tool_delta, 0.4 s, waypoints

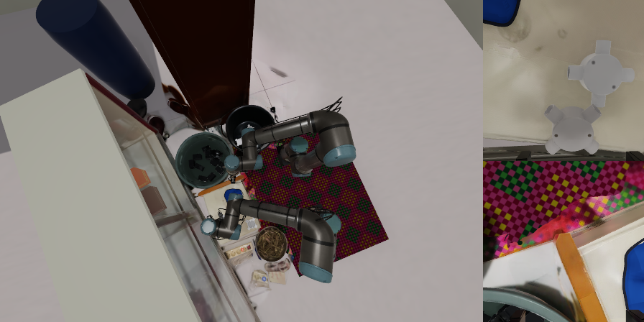R -63 1107 162, -3 100 -4, 0 -4 -100, 81. L -173 1140 -174, -3 99 -15, 52 -12 -84, 76. Camera 1459, -1 98 22, 100 1 0

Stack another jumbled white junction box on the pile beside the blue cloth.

R505503497500500500499 L501500579501500500501
